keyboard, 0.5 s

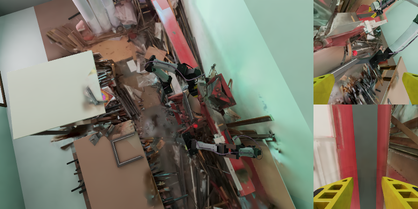R 692 1364 -124, -7 98 16, 93 1 37, 39. L 314 1130 303, 48 53 -70, -19 -72 -67, 94. Camera 1397, 0 98 18, 100 0 0

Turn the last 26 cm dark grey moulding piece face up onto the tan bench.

R> f5 w1 x1
